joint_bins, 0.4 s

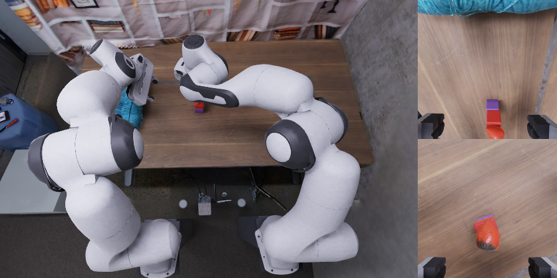R joints -1 38 33 -94 -24 124 -67, 607 65 181, 0 0 -100, 45 89 0, 76. L joints 7 25 1 -107 -32 119 -10, 606 264 188, -7 -47 -88, 99 -13 -1, 77. Camera 68 27 1041, 33 0 -94, -3 -100 -1

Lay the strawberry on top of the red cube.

done
